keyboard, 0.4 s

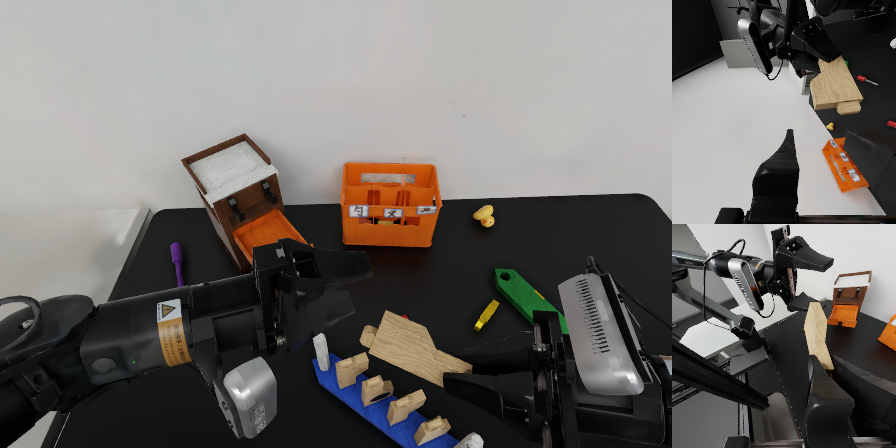R 91 319 102, -90 37 25, 36 27 89, 13. L -2 279 166, 93 17 33, -19 98 3, 63. Camera 628, -3 76 65, 100 4 0

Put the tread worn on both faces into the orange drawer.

R> d16 r3 s2 k10 e5 l2 x6 L> d13 f7 w52 i1 q10 j4
